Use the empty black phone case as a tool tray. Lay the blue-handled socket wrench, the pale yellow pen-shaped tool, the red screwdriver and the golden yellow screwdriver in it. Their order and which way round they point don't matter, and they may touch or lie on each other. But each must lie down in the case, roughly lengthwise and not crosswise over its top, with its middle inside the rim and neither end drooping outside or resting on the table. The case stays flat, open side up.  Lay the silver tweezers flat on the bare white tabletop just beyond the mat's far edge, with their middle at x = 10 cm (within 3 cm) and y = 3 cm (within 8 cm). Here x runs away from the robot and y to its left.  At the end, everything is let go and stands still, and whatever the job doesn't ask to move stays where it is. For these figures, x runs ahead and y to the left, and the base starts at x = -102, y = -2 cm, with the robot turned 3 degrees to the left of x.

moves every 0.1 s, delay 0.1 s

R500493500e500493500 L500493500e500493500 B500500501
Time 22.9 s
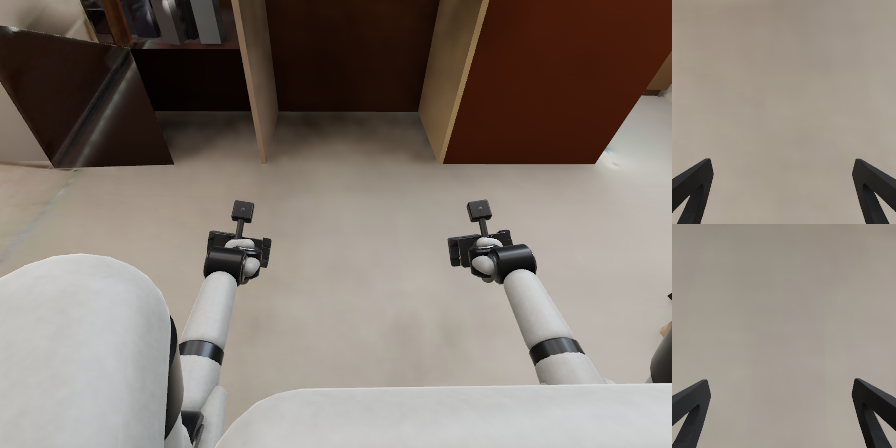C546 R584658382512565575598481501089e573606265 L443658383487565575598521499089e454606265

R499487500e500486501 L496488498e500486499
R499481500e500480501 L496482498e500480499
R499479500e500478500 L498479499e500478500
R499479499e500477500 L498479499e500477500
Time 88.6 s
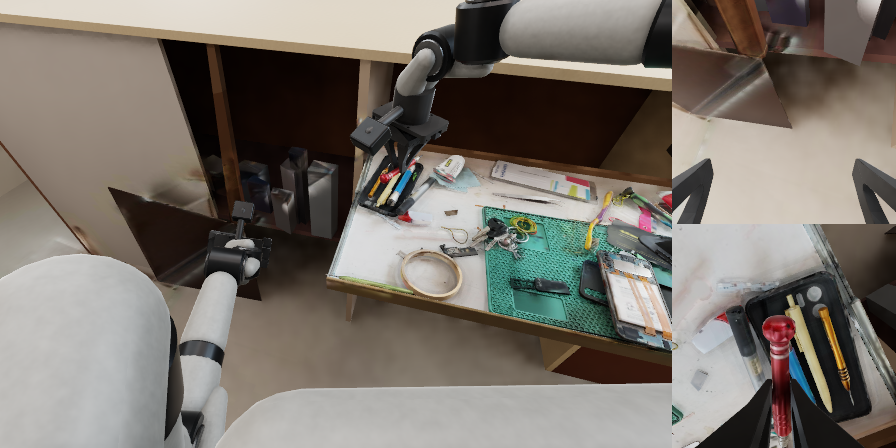C545 R528587368500600500429499570011e581514297 L443656384487565575598520500089e455605266

R490512520499477500490
R489516518499484500490
R491514513499492500490
R492511508500497501490
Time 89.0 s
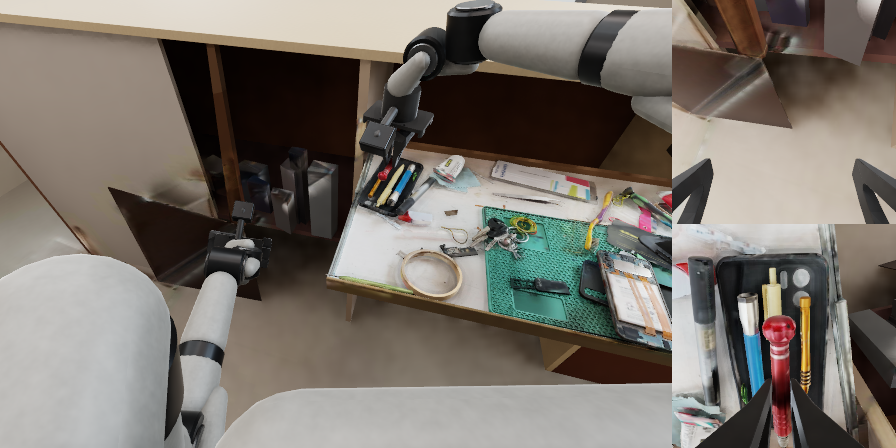C545 R525592377500600500412500548011e573522304 L443656384487565575598520500089e455605266

R495503503
R497498502
R499495502
R499495502
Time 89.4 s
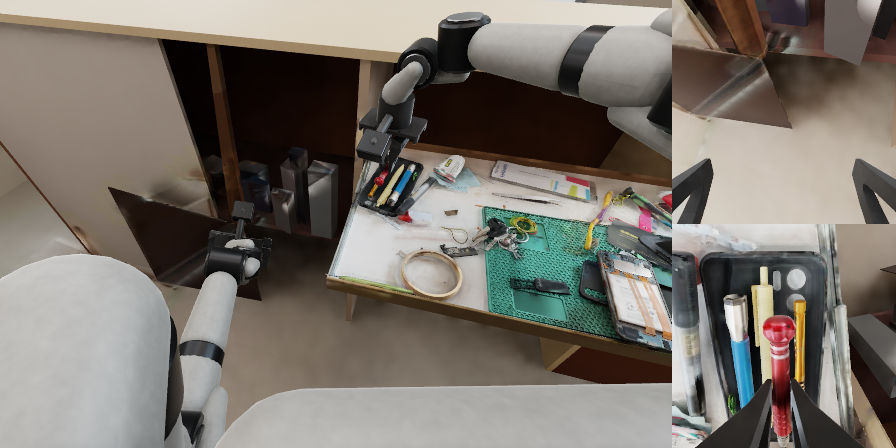C545 R524595378501600499411501546011e571525305 L443656384487565575598520500089e455605266

R498495502
R498495502
R499497501
R500497501
R500498501
R500498500
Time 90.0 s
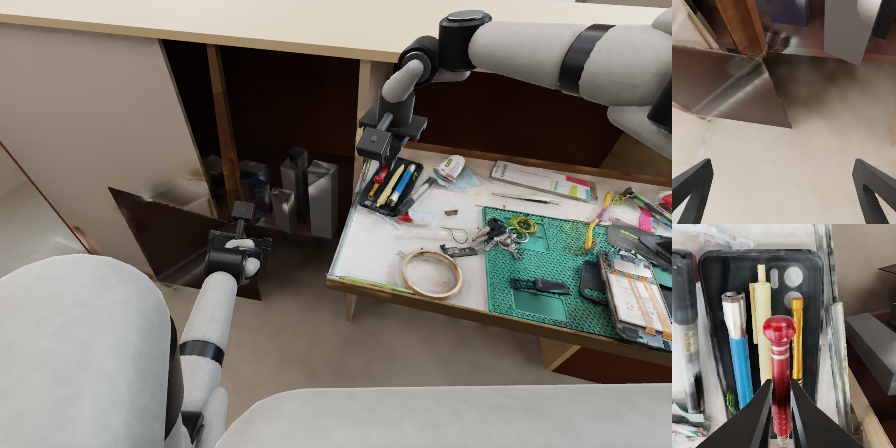C545 R524594378500600499411500546011e571525305 L443656384487565575598520500089e455605266

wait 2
R500502500
R500505501
R500510501500499500490
R500516501
R499516501
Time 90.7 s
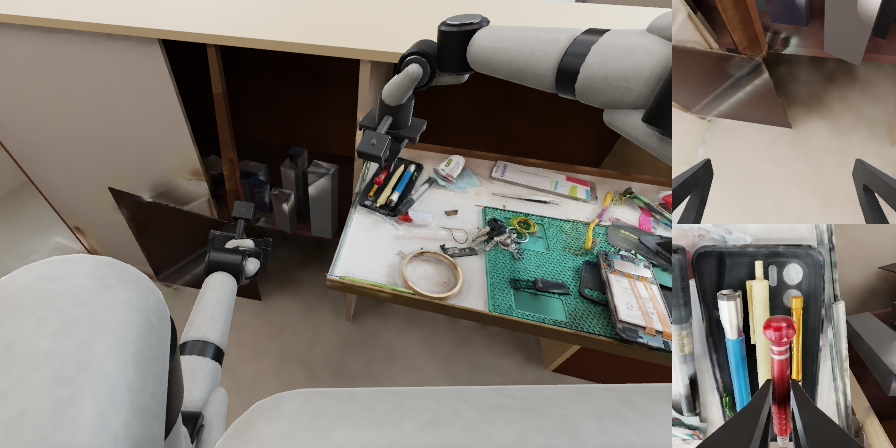C545 R524597379500600500411500545011e570526306 L443656384487565575598520500089e455605266

R499513500499499500490
R498508500500499500514
R498504500500499500509
R499501500500500500507
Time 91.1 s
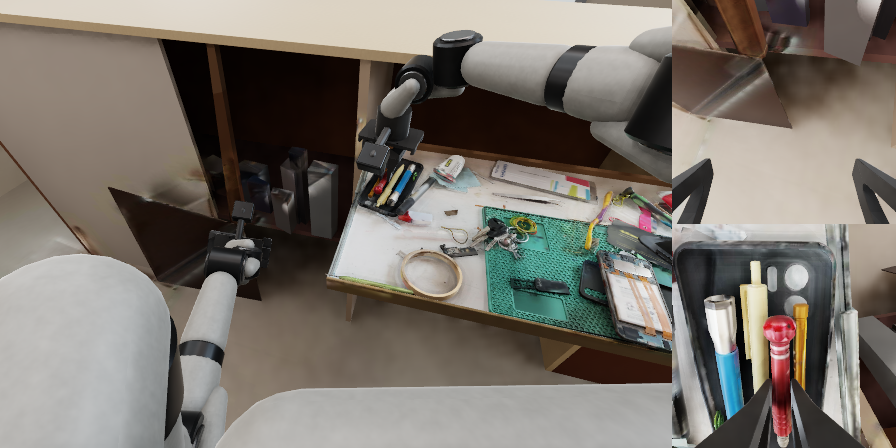C545 R524601379500600500410501544016e569529306 L443656384487565575598520500089e455605266

hold
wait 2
R500496499
R500492499
R501481496
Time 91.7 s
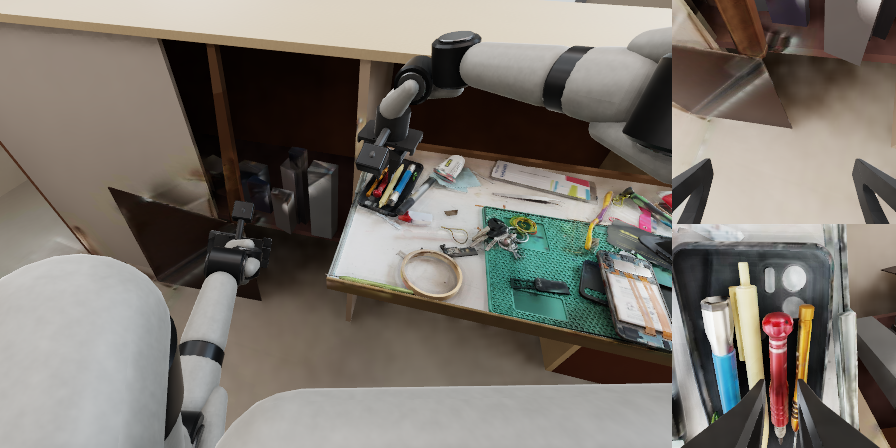C545 R524602379500600500410500544020e569528306 L443656384487565575598520500089e455605266

R501472493
R505462487501500499540
R507461480500500499540
R509463476500500499540
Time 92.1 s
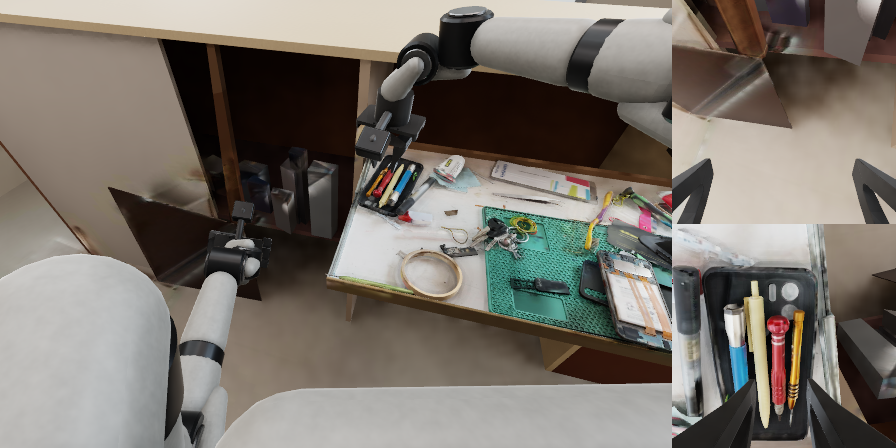C545 R522591374498600499410499543042e573523304 L443656384487565575598520500089e455605266

R510465477501501499538
R509476482500501498527e509474484
R507484489500501499512e503480488
R504491496
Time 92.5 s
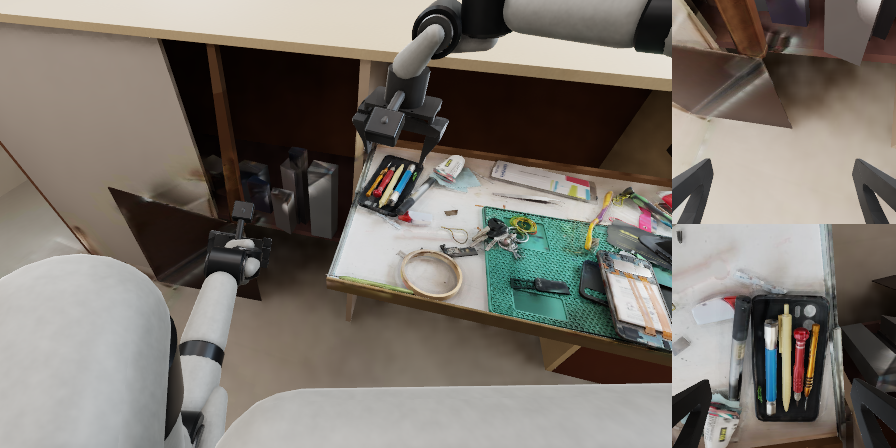C545 R525581366499600499410500543088e579513298 L443656384487565575598520500089e455605266

R502495499
R501499499
hold
hold
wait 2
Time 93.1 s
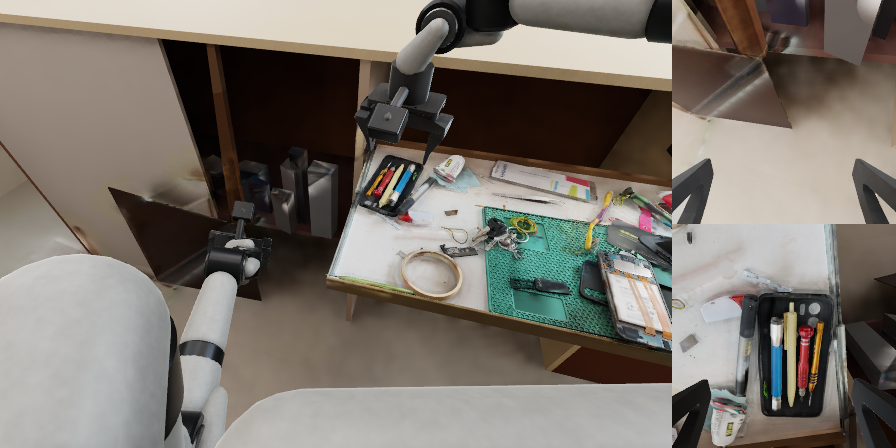C545 R525579366500600499410500543089e579511297 L443656384487565575598520500089e455605266

R500498499
R501498500
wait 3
R503500503500501499460
R505502505500501500460
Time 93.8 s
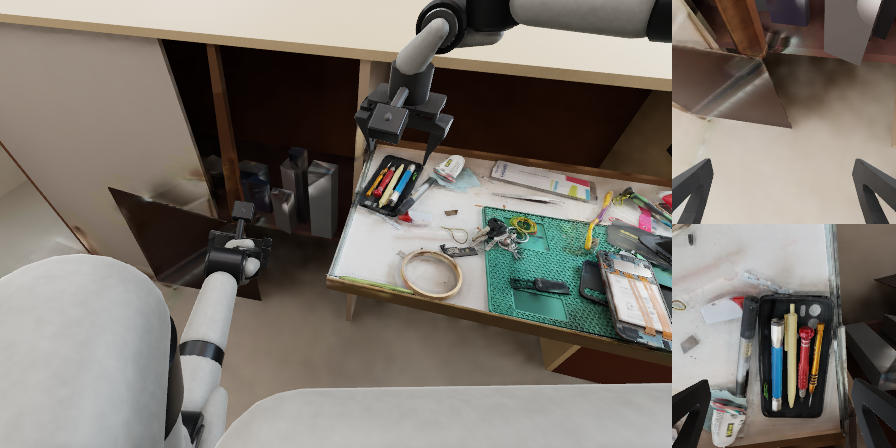C545 R525579365500600499410500543083e579512297 L443656384487565575598520500089e455605266

R510507512500501500460
R514511517500500500460
R517516522500500500474
R517517523499500500489
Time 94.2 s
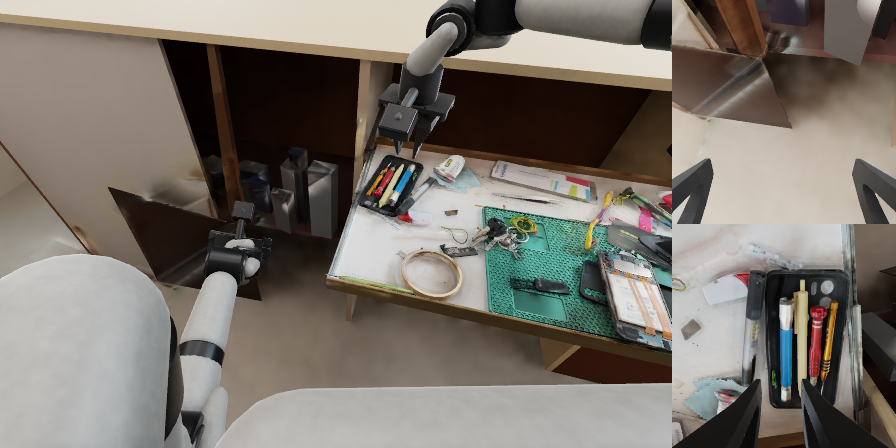C545 R531582371500600500411500546019e579514298 L443656384487565575598520500089e455605266

R516518523
R516520521499501500500
R511522516
R508523511e484513510
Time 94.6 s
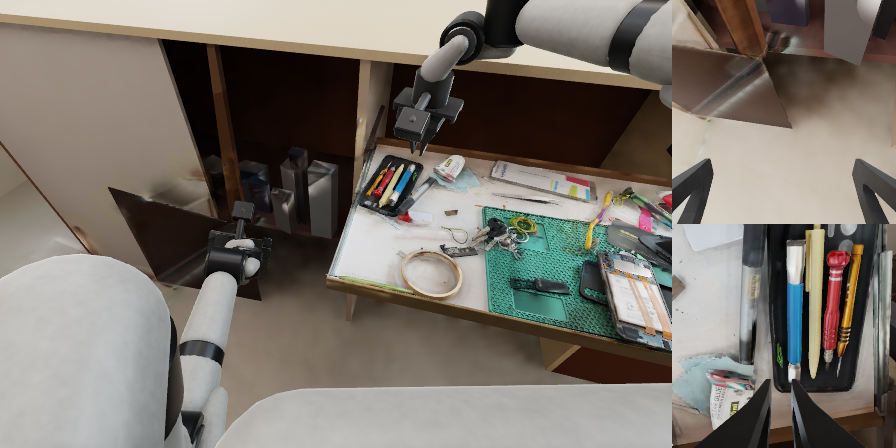C545 R539588381500600500412499547012e575521303 L443656384487565575598520500089e455605266

R501521505e487509507
R498519502
R496514500
R497511499
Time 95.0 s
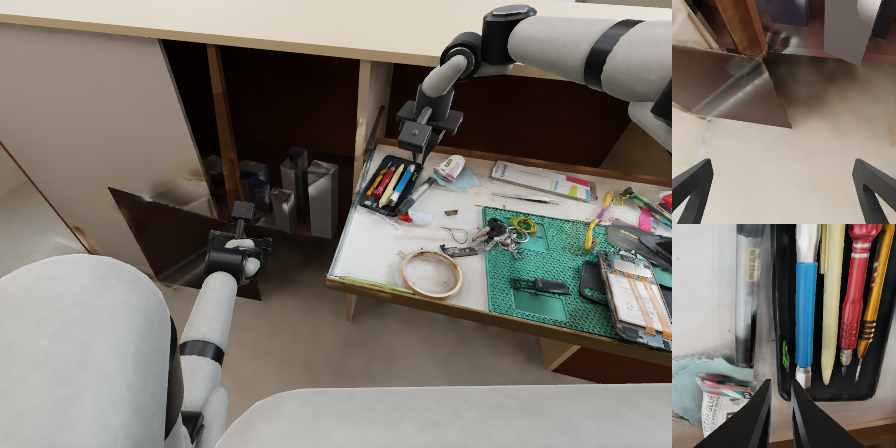C545 R541595383500600500412500547012e571524305 L443656384487565575598520500089e455605266

R499505499
R499502499
hold
hold
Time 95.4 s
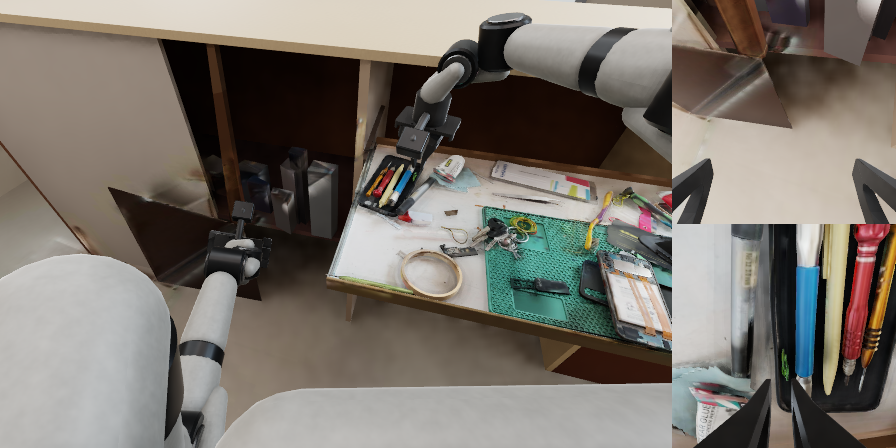C545 R540597383500600500412500547012e571526306 L443656384487565575598520500089e455605266

hold
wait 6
R498500500
hold
R498503499
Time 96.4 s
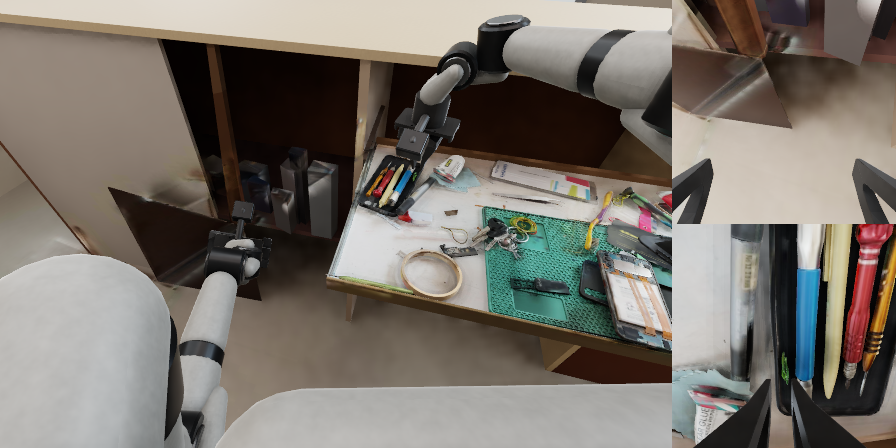C545 R540598383500600499412501547012e571526306 L443656384487565575598520500089e455605266

R498504498
R499505498
R499507498
R502507500
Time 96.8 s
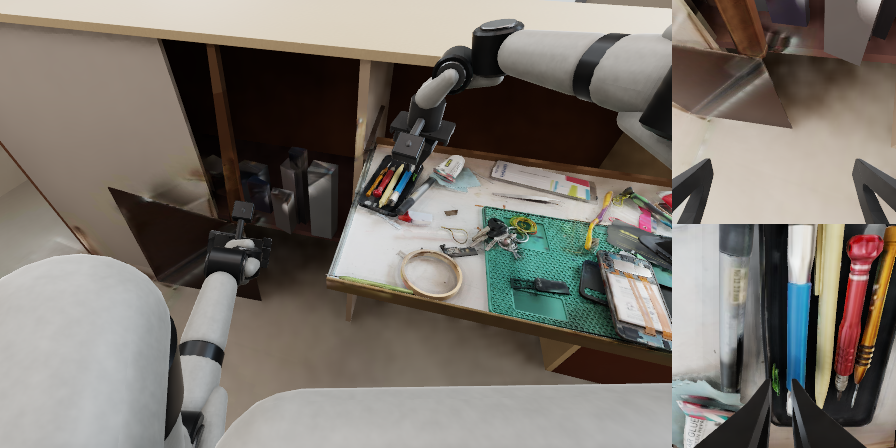C545 R538599382499600499411500545012e571526306 L443656384487565575598520500089e455605266

R502506500
R502505500
R501503500
R501503500
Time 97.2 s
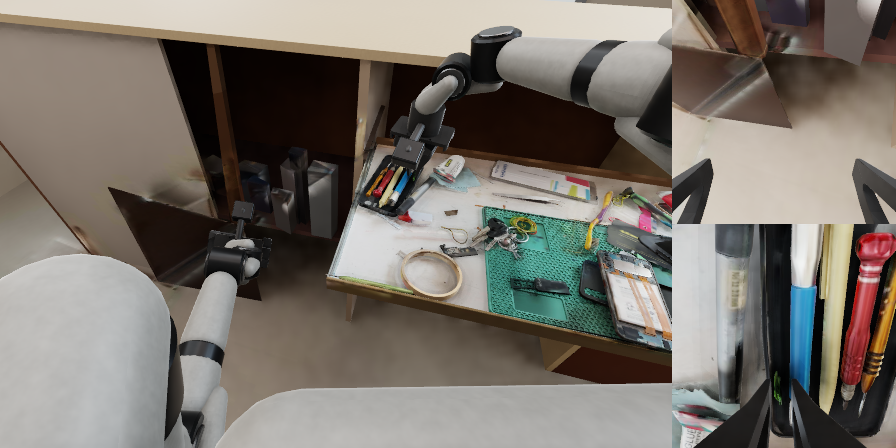C545 R538602382499600499411500546012e571527306 L443656384487565575598520500089e455605266

R501503500
R501502500
R501502500
R501503499
R501502499
R502502499
R502502499
R502502499
R502502499
R502502499
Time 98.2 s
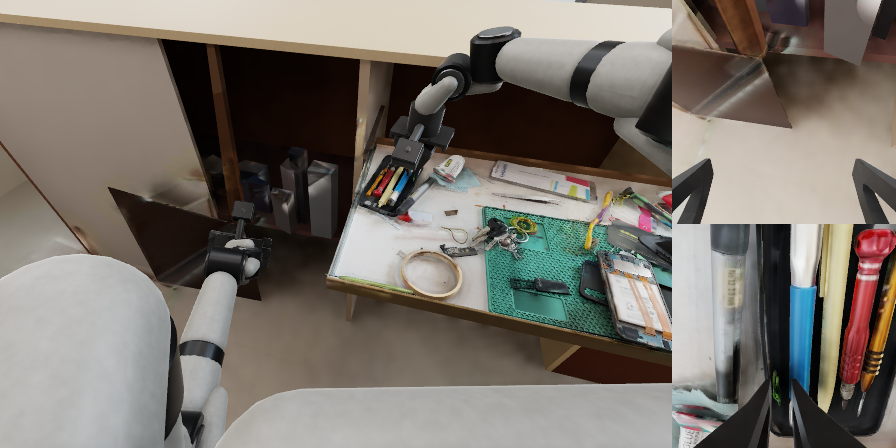C545 R538602383499600500411499546012e571528306 L443656384487565575598520500089e455605266

R502502499
R502502499
R501502499
R501502499
R502502498
R504502498
R504502498499500499496
R503502498
R502502498
R502500499
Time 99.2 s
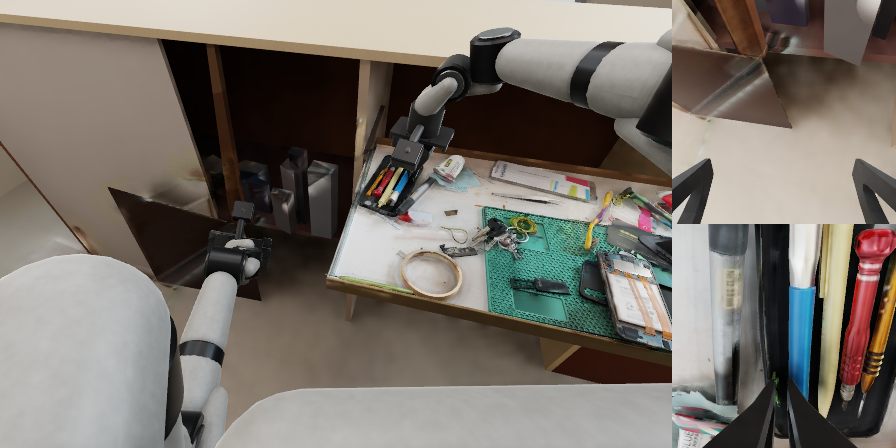C545 R538602383499600500411499546007e571528306 L443656384487565575598520500089e455605266

hold
R501497500
R500497500
R500497501
R500497500
R501497501
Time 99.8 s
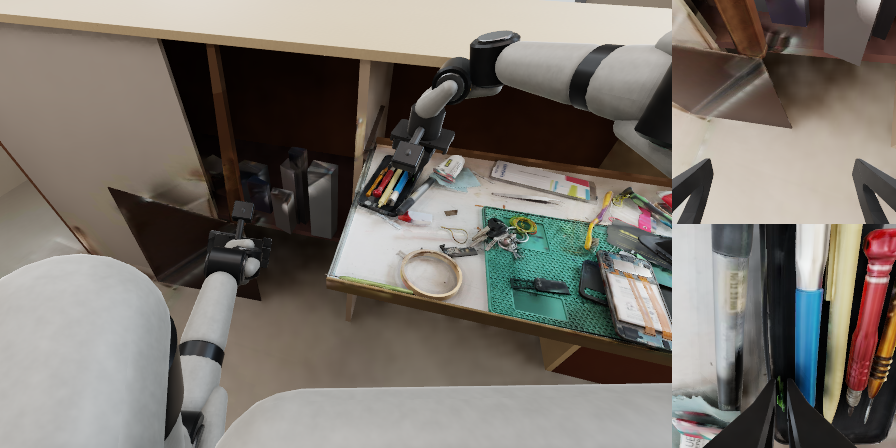C545 R539603382499600499411500546007e571528306 L443656384487565575598520500089e455605266

R500497501
R500497501
R500497501
R500498501
R500497501
R501498500
hold
R499499500
R498498500
R499498500
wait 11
R500499500501500500493
R499499500501500500493
hold
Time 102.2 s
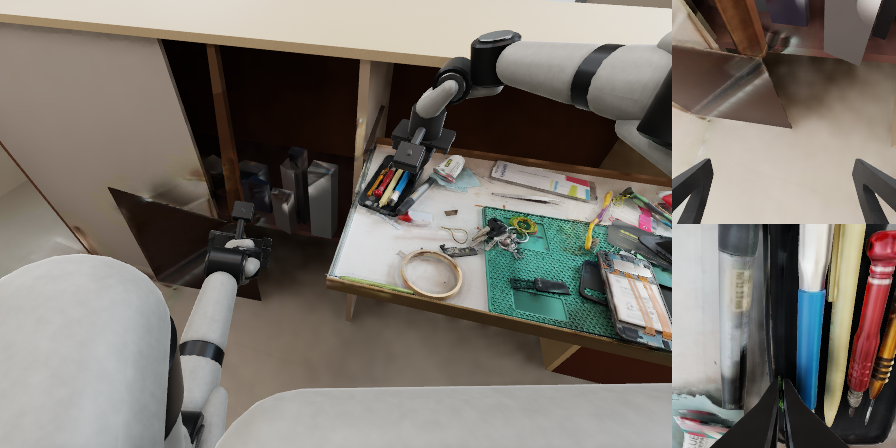C545 R539603382500600499411501546003e571528306 L443656384487565575598520500089e455605266

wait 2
R499498500
R500497500
R499493500
R499490500
R499487501
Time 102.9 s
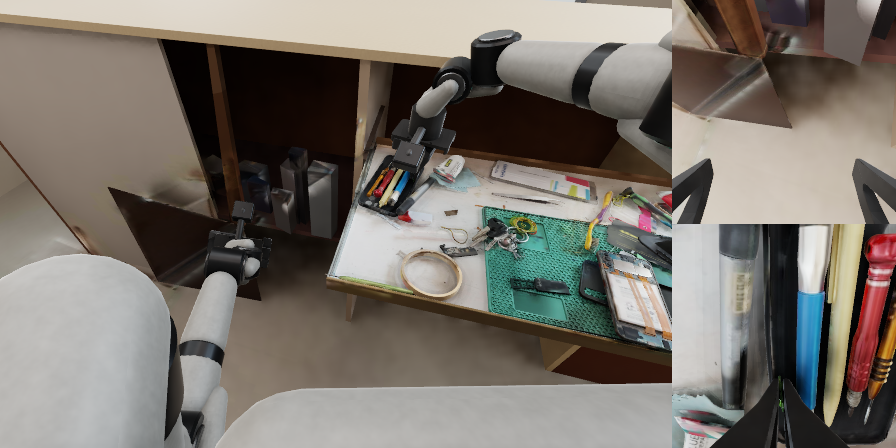C545 R539602382500600499411500546003e571527306 L443656384487565575598520500089e455605266

R500487500
R501491500
R501494500
R501497500
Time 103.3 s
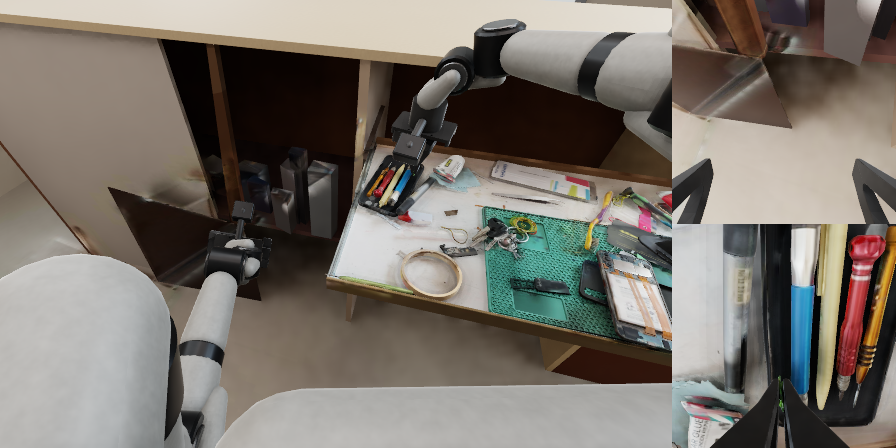C545 R539599382499600500411499546003e572526305 L443656384487565575598520500089e455605266

R501497500
R500497500
R500497500
R500497500
R500498500
R499498500
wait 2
R502496499
R505492498
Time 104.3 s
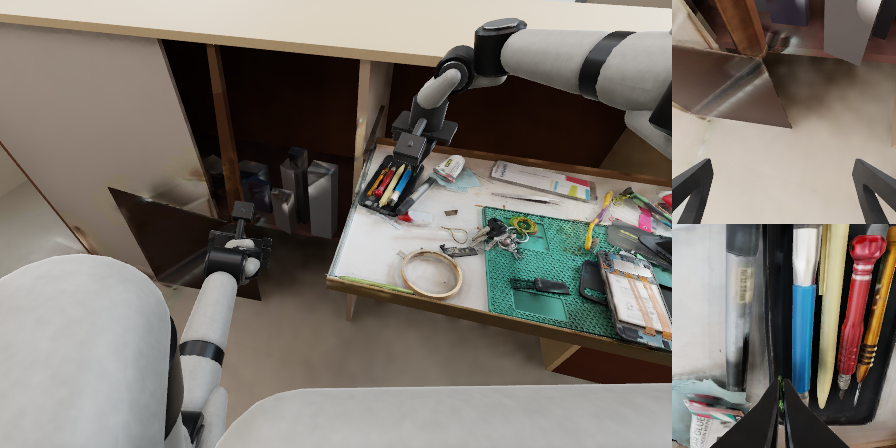C545 R539599382500600500411500546003e572525305 L443656384487565575598520500089e455605266

R514487493500499501498
R521484489
R533485484502497503498
R539486480503495504498
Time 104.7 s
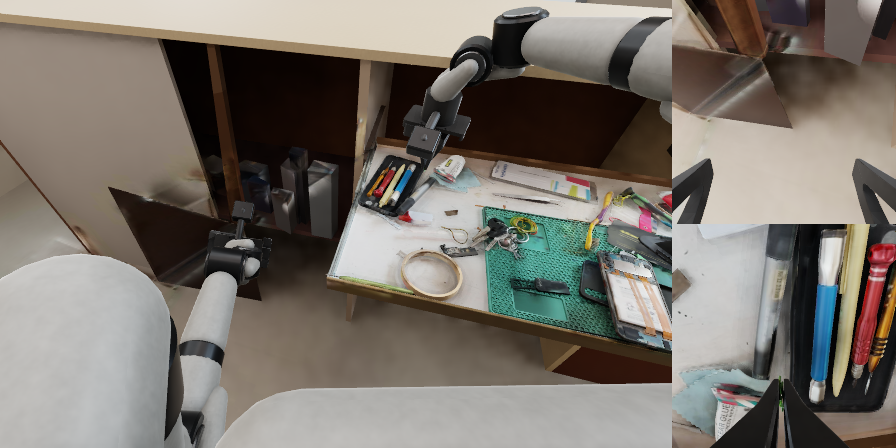C545 R544594379498600500410499544003e578522302 L443656384486565575598520500089e455605266

R547492476503494507498
R552496474503493508498
R555500471503492508498
R554501470503492508498
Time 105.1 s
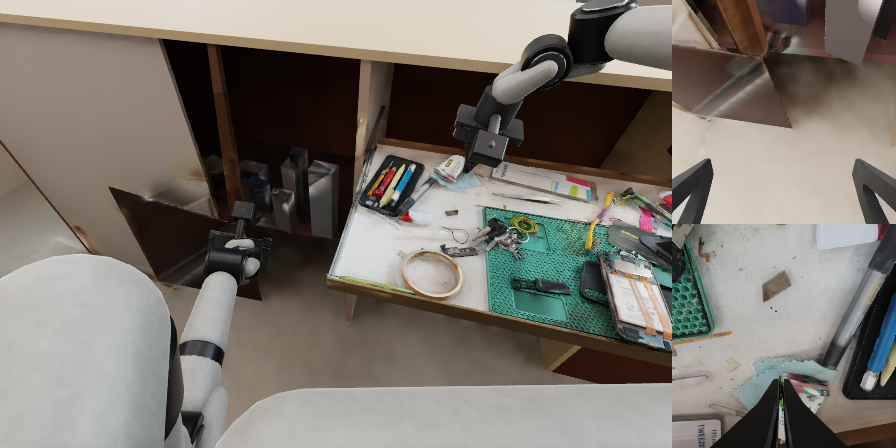C545 R561590370488599504407487534003e591518292 L443656384487565575598520500089e455605266

R552503470503492509498
R551502471502492510498
R549503471501493509498
R548506470501493508498
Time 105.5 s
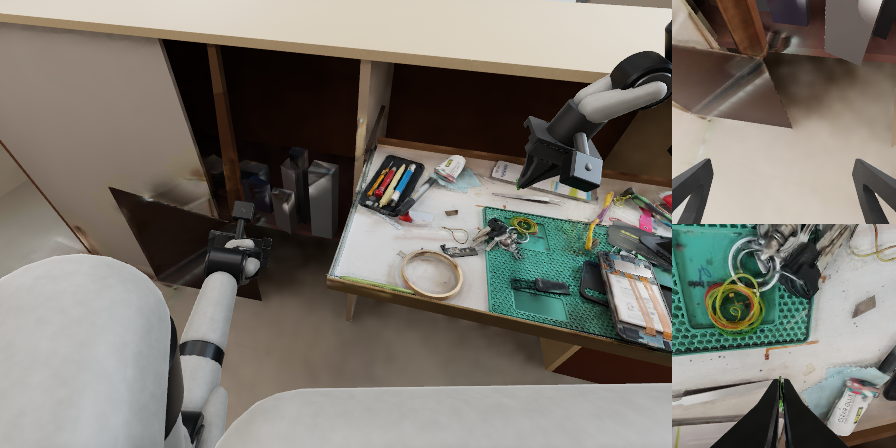C545 R581590359476597506406475521003e603519282 L443656384487565575598520500089e455605266

R540512473500494507498
R535517475499496505498
R524524481498498503498
R514525486498499502498
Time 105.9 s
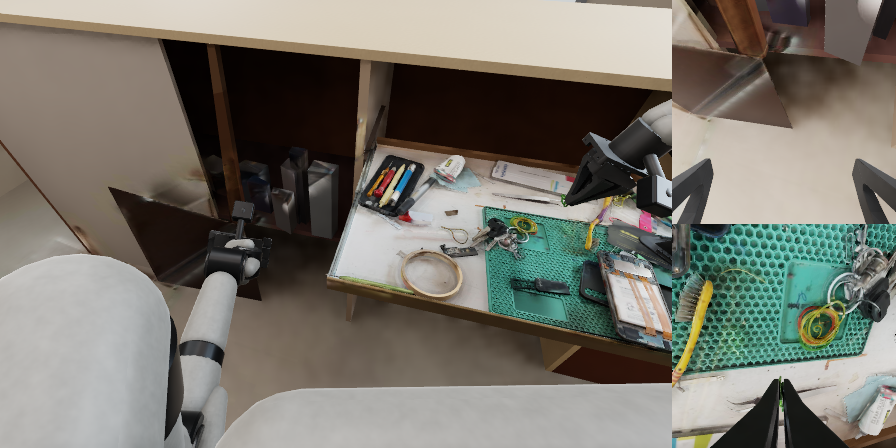C545 R597593350468594506406467513003e611525276 L443656384487565575598520500089e455605266

R508522491
R503518495
R502512498
R500509500
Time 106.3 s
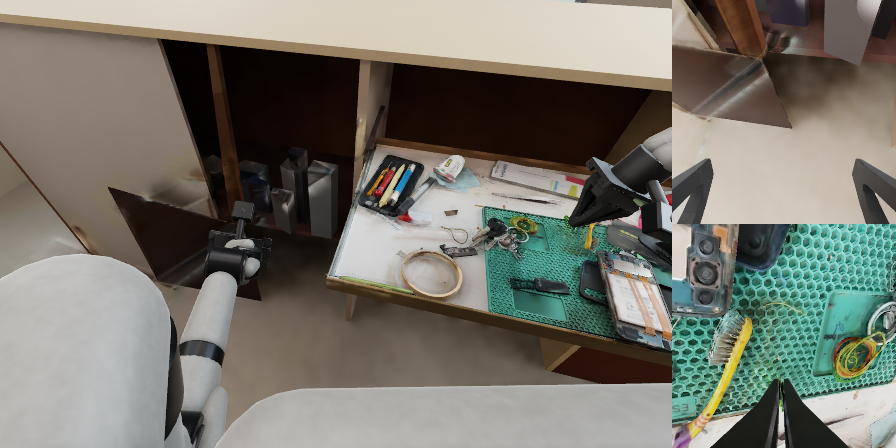C545 R599600347467594503407466512003e613530275 L443656384487565575598520500089e455605266

R500505501
R500503501e497496503
Re497495503
hold
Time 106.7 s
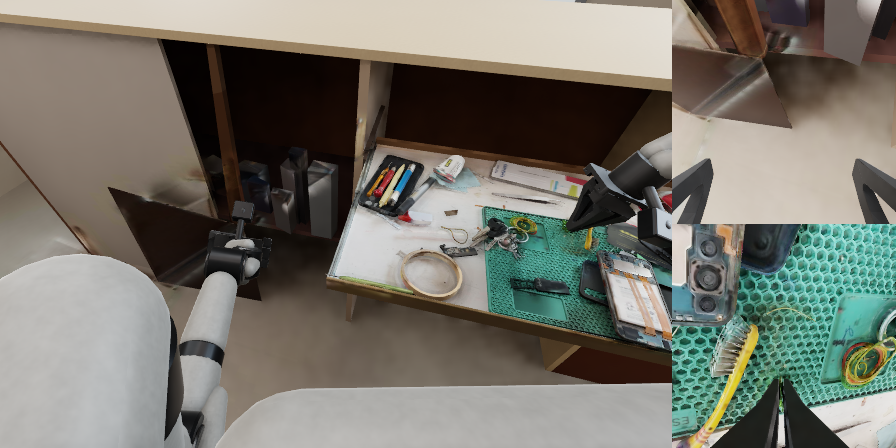C545 R599602347466594504407466513003e613530275 L443656384487565575598520500089e455605266

hold
hold
hold
hold
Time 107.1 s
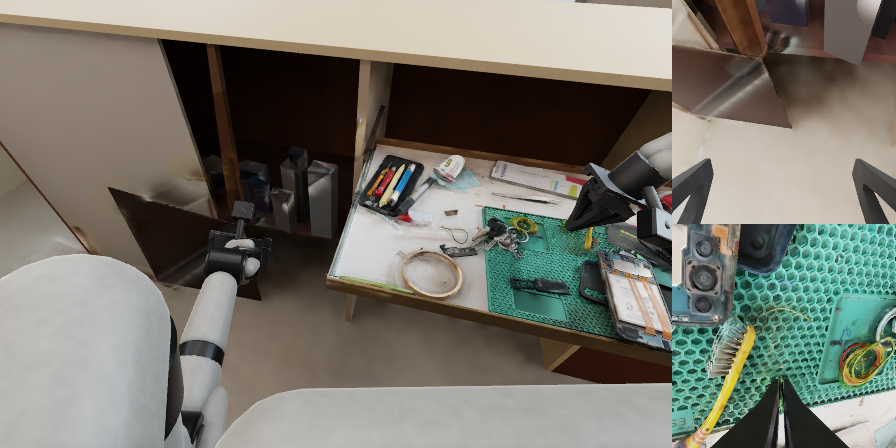C545 R599602347466594504407466513003e613530275 L443656384487565575598520500089e455605266

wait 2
R500500500500500500514
R500499500500500500510
R500499500499500500508
hold
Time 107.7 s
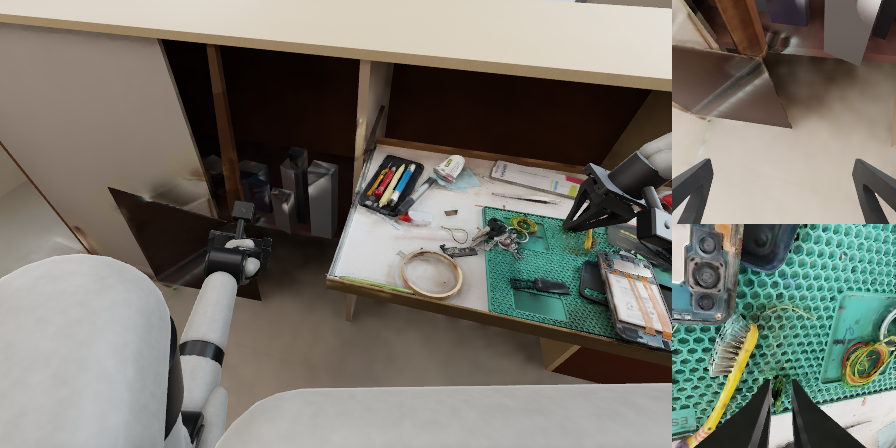C545 R599603347466594504407466513012e613530275 L443656384487565575598520500089e455605266

hold
R499497500
R500495500
R501492499
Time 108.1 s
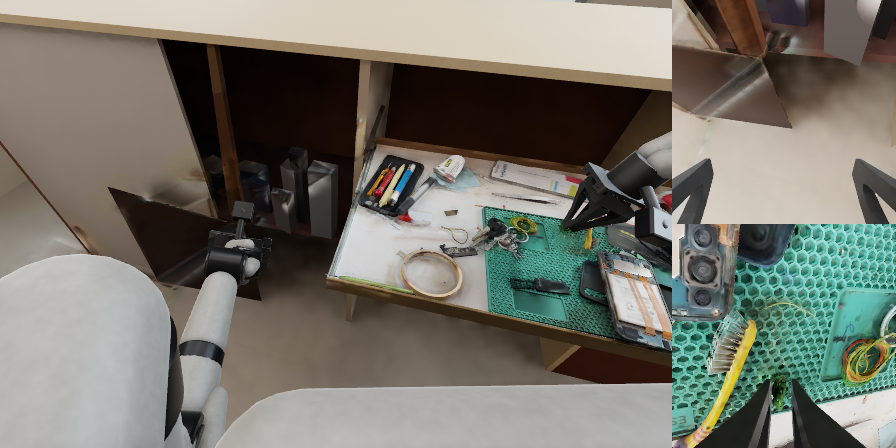C545 R599603348466594504407466513012e613529276 L443656384487565575598520500089e455605266

R500484498500501499500
R500479497500502497500
R503472495499505492540
R503467493499508489540
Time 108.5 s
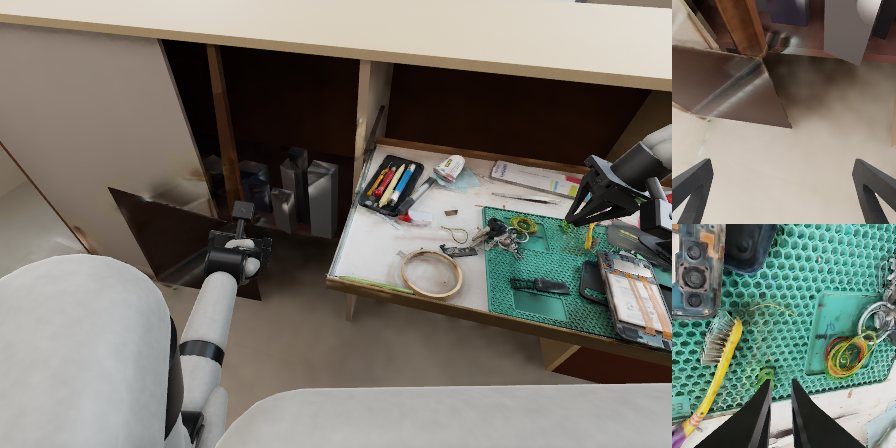C545 R598598346468595503406468515019e612525274 L443656384487565575598520500089e455605266

R503464493498511486540
R503462493498513484540
R503466494498512485534
R500469495498509487518
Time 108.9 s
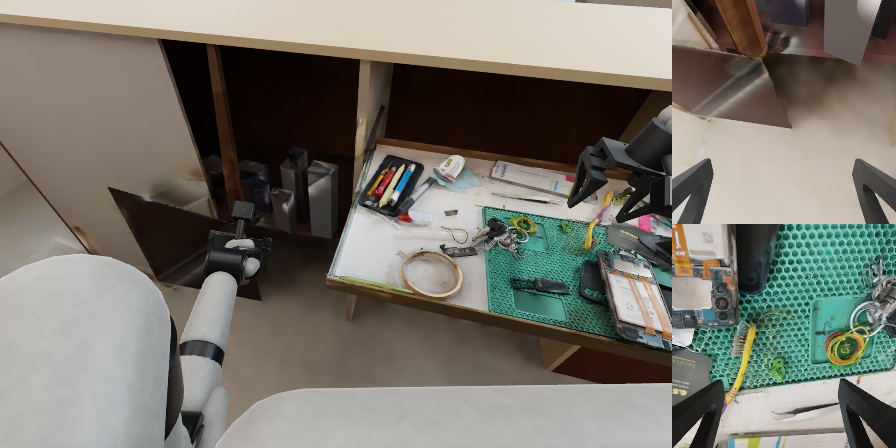C545 R599587342487599501406488531078e609511268 L443656384487565575598520500089e455605266

R498479496498506491505
R497486497498503494500
R498494498499502497500
R499498499
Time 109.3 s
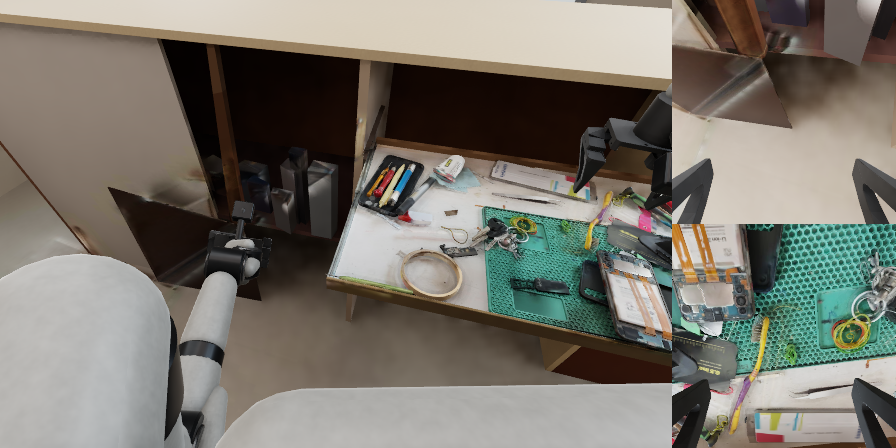C545 R599580340499600500408499538089e606505264 L443656384487565575598520500089e455605266

hold
hold
hold
hold
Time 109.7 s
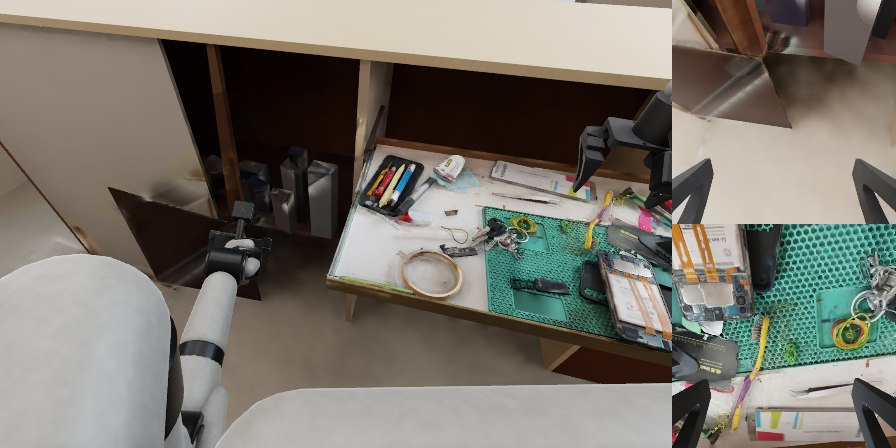C545 R599579340500600500408500539089e606505264 L443656384487565575598520500089e455605266

hold
hold
hold
hold
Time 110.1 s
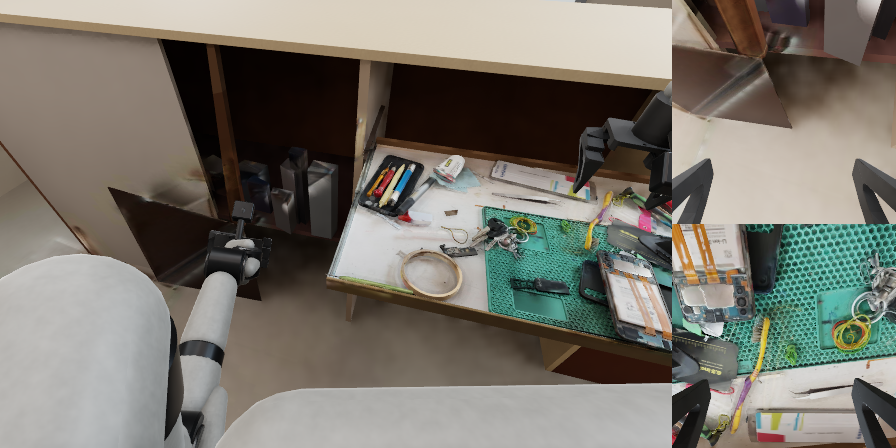C545 R599580340500600500408500539089e606505264 L443656384487565575598520500089e455605266

hold
hold
hold
hold
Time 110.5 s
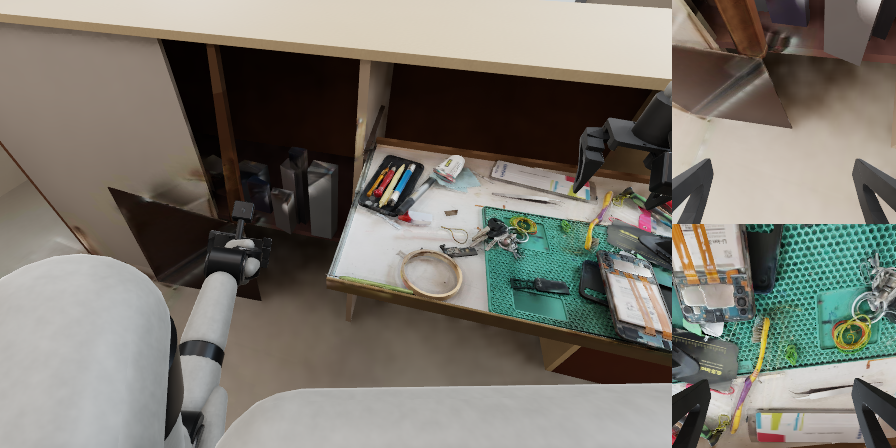C545 R599580340500600500408500539089e606505264 L443656384487565575598520500089e455605266

hold
